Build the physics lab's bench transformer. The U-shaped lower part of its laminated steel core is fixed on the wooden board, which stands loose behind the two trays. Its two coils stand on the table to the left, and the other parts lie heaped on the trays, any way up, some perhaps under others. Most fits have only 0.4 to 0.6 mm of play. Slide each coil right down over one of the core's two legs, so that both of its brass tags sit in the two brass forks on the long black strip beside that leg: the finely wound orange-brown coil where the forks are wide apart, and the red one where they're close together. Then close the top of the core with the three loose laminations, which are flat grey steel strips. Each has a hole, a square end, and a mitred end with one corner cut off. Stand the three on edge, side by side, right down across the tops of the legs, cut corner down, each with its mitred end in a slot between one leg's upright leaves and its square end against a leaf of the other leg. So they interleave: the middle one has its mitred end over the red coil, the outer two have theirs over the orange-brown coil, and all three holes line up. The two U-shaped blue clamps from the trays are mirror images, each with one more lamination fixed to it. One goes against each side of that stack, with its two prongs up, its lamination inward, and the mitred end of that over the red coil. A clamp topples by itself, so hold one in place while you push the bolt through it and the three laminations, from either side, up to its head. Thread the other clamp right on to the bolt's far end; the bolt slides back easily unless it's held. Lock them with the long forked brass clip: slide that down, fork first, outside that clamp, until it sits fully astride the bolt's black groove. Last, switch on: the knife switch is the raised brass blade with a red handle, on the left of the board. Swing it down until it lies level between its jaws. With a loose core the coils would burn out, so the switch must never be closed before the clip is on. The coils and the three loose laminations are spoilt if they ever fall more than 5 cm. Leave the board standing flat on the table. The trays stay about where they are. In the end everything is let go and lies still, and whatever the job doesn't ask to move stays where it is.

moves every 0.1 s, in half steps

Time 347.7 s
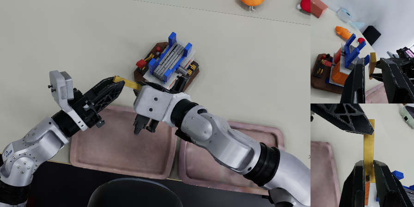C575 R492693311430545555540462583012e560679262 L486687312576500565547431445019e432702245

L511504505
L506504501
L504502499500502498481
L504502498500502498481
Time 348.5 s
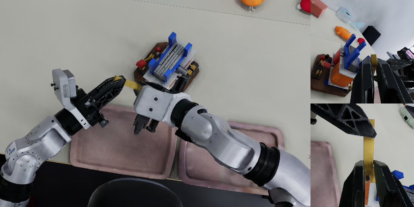C575 R492693311430546555540462583012e560679262 L487687312576500565546430445006e432702246

hold
hold
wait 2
R500500500500498500514
R500500500500500500509
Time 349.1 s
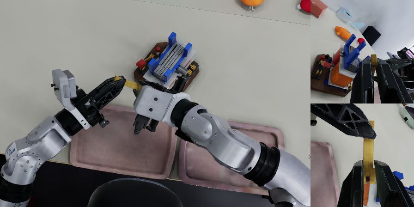C575 R492693311429545554540462583017e560679262 L487687312576500565546430445006e432702246

R502502500500500500506
R504506499
R504506499
R502506500
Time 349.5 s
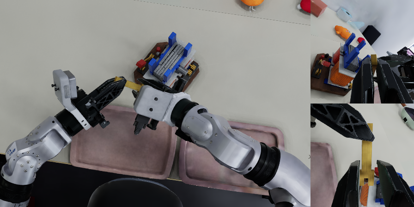C575 R492693311429545555540462583021e561678262 L487688312576500565546430445006e432702246

R511498493
R520490483
R525490479496498502500
R525494479493496505500
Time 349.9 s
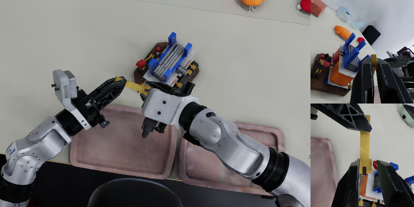C575 R497692309430546555541462583021e563677259 L487688312576500565546430445006e432702247

R520502485491496509500 L493494525499504510495
R519508489489498509500 L486490546501508522495
R517512494489498509495 L479490567500510532495
R520514497489500509495 L477494574498508534495
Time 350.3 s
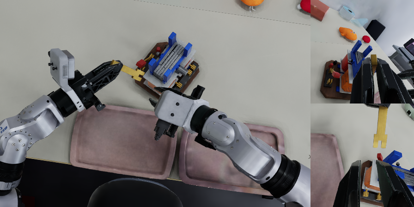C575 R500695307428546551541470586018e567678255 L485684321579509561553439441006e430695256

R514510498493500507500 L485500556495506527495
R514510500495502507500 L495508553498500531495
R518512500493504507500 L506506558503496536495
R524518501493506507500 L523504551508492543495
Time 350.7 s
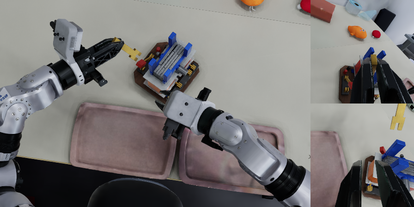C575 R503698307427546550543476587016e568679252 L486683330577523560562451439006e431687268

R525516503495506507500 L533514538506488546495
R525516503495506507494 L545516520506490546495
R525516505495506507494 L550514512506490546495
R525516505497508506495 L549512506506492548495
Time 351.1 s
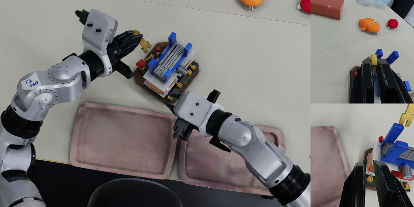C575 R508701307427546551547481586010e569680248 L495685333565540564575473440006e439683276

R523514507497508506500 L549510502504494548495
R523514507499508506500 L540508499504498544495
R523512509499508506500 L530510500501498538495
R523512509499508506500 L516516502501496526495
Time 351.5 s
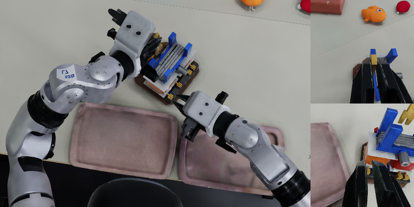C575 R511704308428544553552484584008e570681246 L504687332554553565579493439006e447679282

R522510511499508506500 L508522503500496516495
R522510513497508506492 L499512506503498508495
R522510513497508506492 L497502508503498506495
R525508521495508511500 L495494509
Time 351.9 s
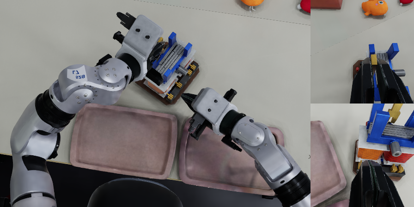C575 R515706310429543556556486581000e570682245 L505690332552556565579497439006e449679282

R528508527496510515500 L497492508
R528500533494508517500 L497488506
R522496533494504515500 L497488506
R518492530494500513500 L499490506
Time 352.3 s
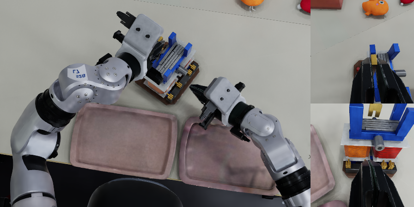C575 R519707316428539557560494579000e569684246 L505690332551556565580497439006e449678283

R513490524496500513500 L499492504
R510492515495500509500 L499496504
R500494512497500506500
R491496511
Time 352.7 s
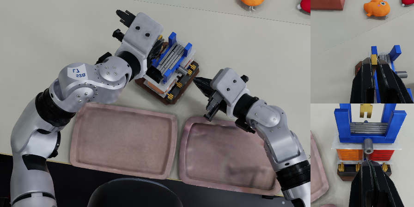C575 R521706319427538557561498580000e568684249 L504689333550556566580498440006e449678283

R487502512
R489504511
R491504511498500502500
R495504507
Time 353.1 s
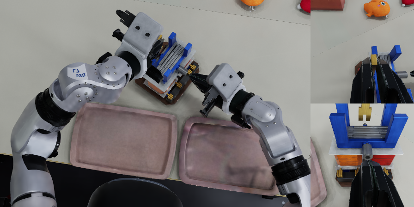C575 R519707321426537557561500579000e566685251 L504689333550556566580498440006e450678283

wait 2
R498496498
R496496499
R498496498
R498496498
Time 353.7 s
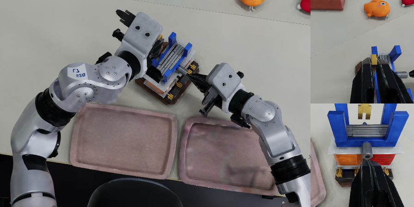C575 R519708321426537556561500579000e566685251 L504689333550556566580498440006e450678283

hold
hold
hold
hold
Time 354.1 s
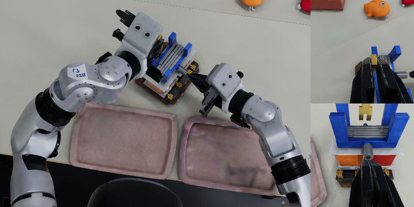C575 R519707321426537556560500580000e566685251 L504689333550556566580498440006e450678283

R498500502 L500504500502500500495
R495500505 L500506500
R493502505 L502510498
R495506505 L500514498502500500495
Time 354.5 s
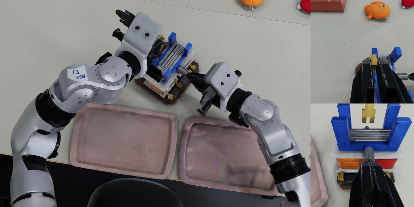C575 R517707321425536556560500580000e566685251 L505689333551555567580498440006e449678283

R499506504 L502514498
R499504504 L502510498
R498504502 L500508498
L499510496
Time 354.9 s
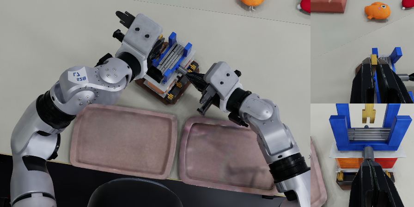C575 R517707321426537556560500580000e565685252 L505689334551553567580498441006e449679282

L499508496
L500506498
L498504498
hold
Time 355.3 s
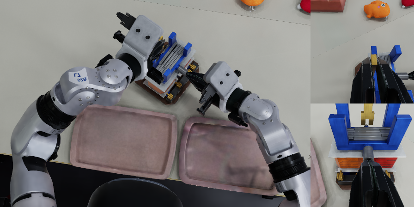C575 R517707321426537556560500580000e565685252 L505690333551554567580498440006e449680282

hold
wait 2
L498502502
L498504502
L498504502
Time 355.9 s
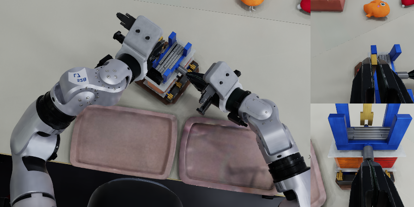C575 R517707321426537556560500580000e565685252 L505691333551554567580498440006e449680282

hold
hold
hold
L500502502
L500504502
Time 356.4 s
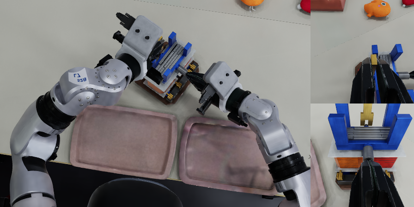C575 R517707321426537556560500580000e565685252 L505691333551554567580499440006e449680282

L500504500
L502504500
L504504498
L504504498
L505504495
L507504495
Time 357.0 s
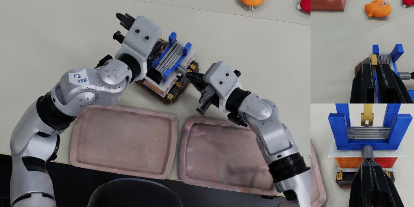C575 R517708321426537556560500580000e565685252 L504691333551554567580499441006e449680282

L507506495
L507508495
L505510495
L505512495
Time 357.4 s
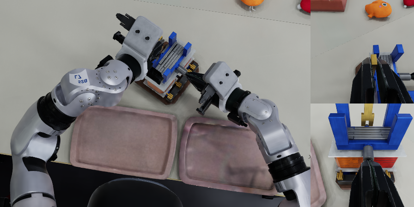C575 R517708321426537556560500580000e565685252 L505691334550553568581499441006e449680282

L505512495
L505512495
L505512493
L503512494
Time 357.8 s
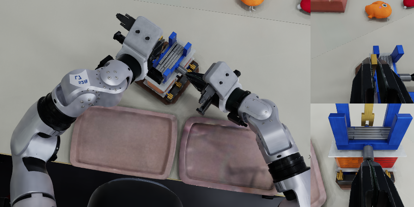C575 R517708321426537556560500580000e565685252 L505691334551553568581499441006e449681282

L503512494
L503512494
L503510494
L503510494
L503510494
L503510496
L503510496
L503510496
L503510494
L501510494
L501510496
L501506496498502500495
L499502496500502498495
L499500496
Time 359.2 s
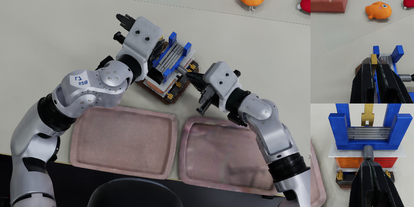C575 R517708321426537556560500580000e565685252 L505691334551552569581499441006e449681281

L498496496501504496495
L498494496
L496486501505500495495
L496486502
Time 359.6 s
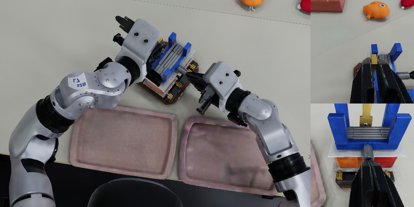C575 R517708322426537556561500580000e565685252 L505692333553552568580498440006e448682281

L496486502
L496486502
L496486502
L496486502
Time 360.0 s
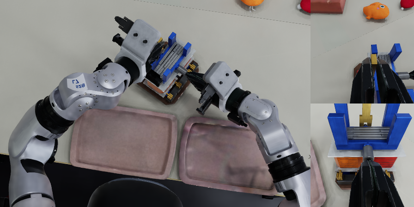C575 R517708322426537556561500580000e565685252 L505691333553551568580498440006e447682281

L498490502
L499492504
L501492504
L500494502
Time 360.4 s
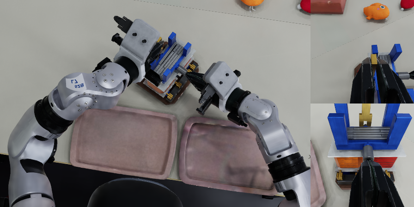C575 R517708322426537556561500580000e565685252 L504691333553550568580498440006e447682281

L500494502
L500496502
hold
hold
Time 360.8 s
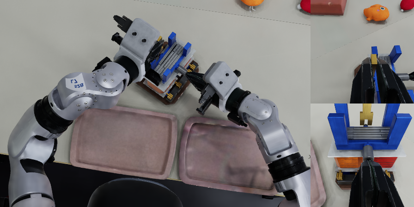C575 R517708322426537556561500580000e565685252 L504690333553550569580497440006e447682281

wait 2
L500502500
L500504500
L502506500498498502495
L502510500
L502510500
L504508498
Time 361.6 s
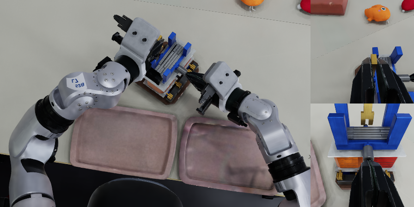C575 R517708322426537556561500580000e565685252 L504691334552550569581497441006e448682281

L505508495
L505508495
L505508495
L505506493
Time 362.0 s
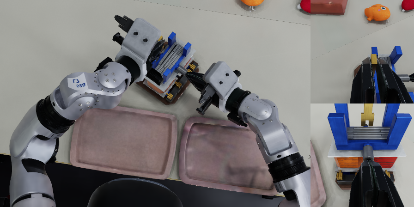C575 R517708322426537556561500580000e565685252 L505691333552550569581498441006e448682281

L505508493
L505512495
L503514496
L503516496
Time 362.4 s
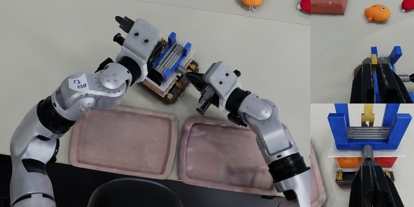C575 R517708321426537556560500580000e565685252 L505691333552550569581498441006e448682281

L501514496
L501512496
L503512496
L501512496
L501512496
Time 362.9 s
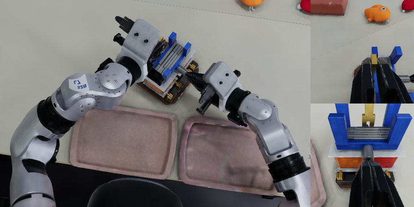C575 R517708321426537556560500580000e565685252 L505691333552549570581498441006e448682281

L501512496
L501512496
L501512496
L501510496
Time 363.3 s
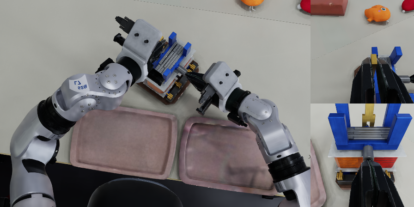C575 R517707321426537556560500580000e565685252 L505691334552549570581498441006e448682281

L501510496
L501510496
L501510496
L501510496
L501510496
L499510496
L499510496
L499510496
L499506496
L499504496
L498502496
L498498496
L496490502502500498495
L496486502
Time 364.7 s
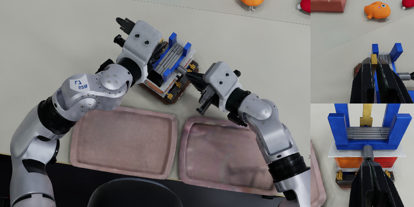C575 R517708321426537556560500580000e565685252 L505692333552551569581498441006e448683281

L496486502
L496486502
L496486502
L496486502
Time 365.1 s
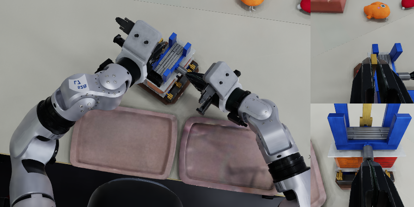C575 R517708321426537556560500580000e565685252 L505692333552551569580498440006e448682281

L496488502
L496490502
L498492502
L500496502
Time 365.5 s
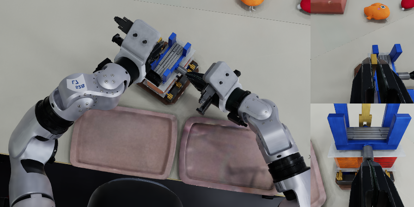C575 R517707322426537556560500580000e565685252 L504691333552550569580498440006e448682281

L500496502
L500496502
L500496502
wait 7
L500498502
L500496502
L498496502
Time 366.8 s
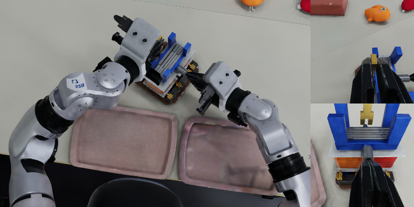C575 R517707322426537556560500580000e565685252 L504690333552550569580498441006e448682281

L498498500
hold
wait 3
L502502498
L502504498500498500495
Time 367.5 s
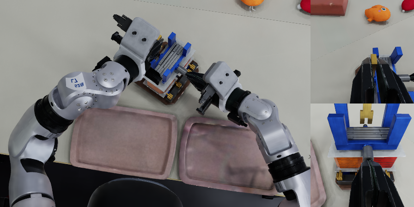C575 R517707322426537556560500580000e565685252 L504690334552550569581498441006e448682281

L502506498
L503508496
L503510496
L503510496
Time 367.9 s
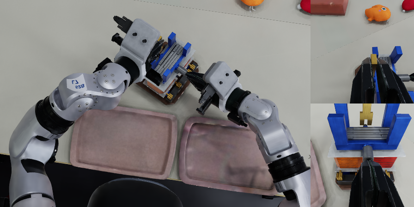C575 R517707322426537556560500580000e565685252 L504690333552550570581498441006e448682281

L503508496
L503508496
L505508495
L505508495
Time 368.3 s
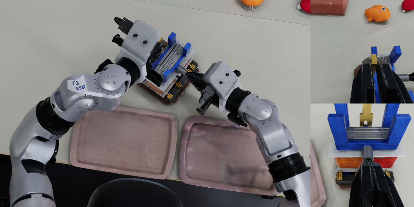C575 R517707322426537556560500580000e565685252 L505691333552549570581498441006e448683281

L505510495
L503512496
L504514498
L502514498
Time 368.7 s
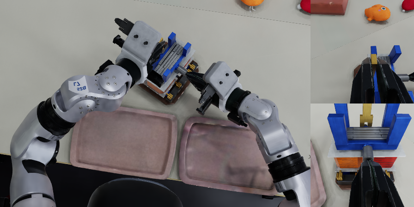C575 R517707321426537556560500580000e565685252 L505691333552549570581498442006e448683280

L502512498
L501510496
L503508496
L503508496
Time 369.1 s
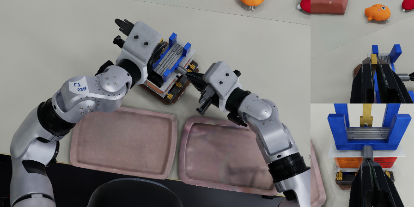C575 R517707321426537556560500580000e565685252 L505692333552549570581498442006e448683280

L502508498
L502506498
L504504498
hold
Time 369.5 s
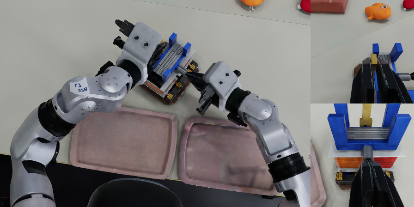C575 R517707321426537556560500580000e565685252 L505693333551549570581498442006e448684280

hold
L502504498
L502506498
L502508498
L502508498
L502508498
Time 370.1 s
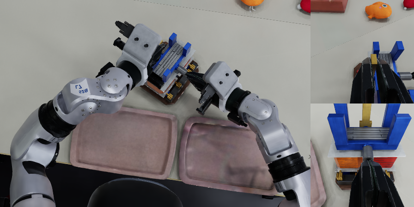C575 R517707322426537556560500580000e565685252 L505694333551549570581498442006e448684280

L502508498
L502506498
L502506498
L502506498
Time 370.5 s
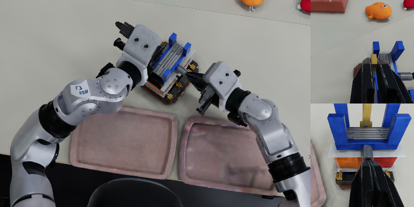C575 R517707322426537556560500580000e565685252 L505694333551549571581499442006e448685279

L502506498
L502506498
L502506498
L502506498
L502506498
L502506498
L502504498
L500506498
L500504498
L502504498
L500504498
L500502498
L500502498500502500523
L500502498500502500523
L497498504502498500516
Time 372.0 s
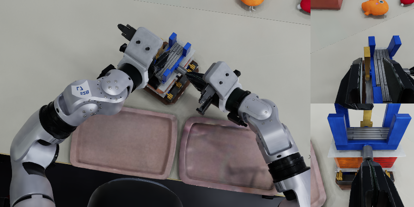C575 R517707322426537556560500580000e565685252 L506696331553551568580497440026e448685279

L495488509506496499500
L495488509504496499500
L495490507
L497492504
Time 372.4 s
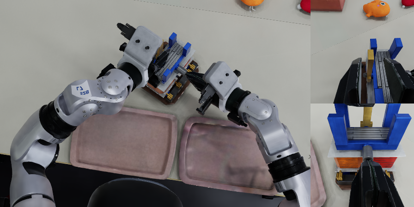C575 R517707322426537556560500580000e565685252 L505695332552550569581498441027e448685279

L491490493504500498500
L484486484505500495500
L474482473511500491500
L470480468515500488500
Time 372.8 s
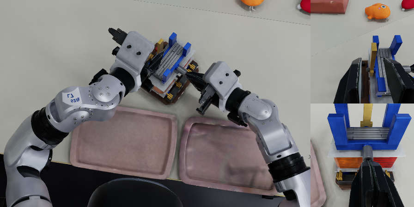C575 R517707322426537556560500580000e565685252 L501693329553545572581498441027e444686277

L473478479511502491500
L481480494503506494500
L484488502495506495495
L484494502492504497495
